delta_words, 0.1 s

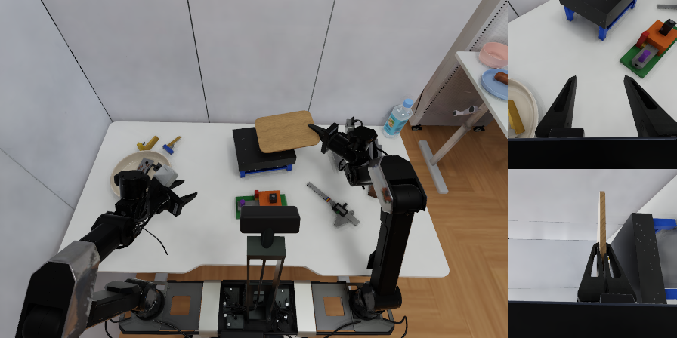R 201 693 630, -69 7 72, 9 100 -1, 6. L -185 701 398, 57 50 65, 75 1 -66, 58. Camera 853, 1 83 56, 100 -1 0

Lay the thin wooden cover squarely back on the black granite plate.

R left 16 down 20 away 3 ccw 1 tipleft 2 close 6 L right 0 open 1
